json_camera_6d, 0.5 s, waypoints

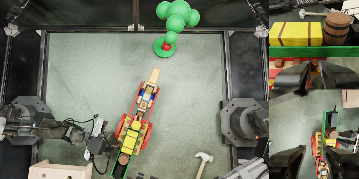R 34 270 583, -13 7 99, -93 -35 -10, 32. L -65 212 736, 82 37 44, -35 93 -13, 11. Camera 861, 0 -15 -99
{"right": {"position": [0.034, 0.270, 0.583], "rotation": [-0.336, 0.936, -0.105, -0.933, -0.346, -0.096], "gripper": 0.032}, "left": {"position": [-0.065, 0.212, 0.736], "rotation": [0.457, 0.050, -0.888, -0.355, 0.926, -0.130], "gripper": 0.011}}

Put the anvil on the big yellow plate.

{"right": {"position": [0.170, 0.194, 0.577], "rotation": [-0.334, 0.941, -0.057, -0.941, -0.336, -0.041], "gripper": 0.033}, "left": {"position": [-0.065, 0.212, 0.736], "rotation": [0.457, 0.052, -0.888, -0.355, 0.926, -0.129], "gripper": 0.000}}
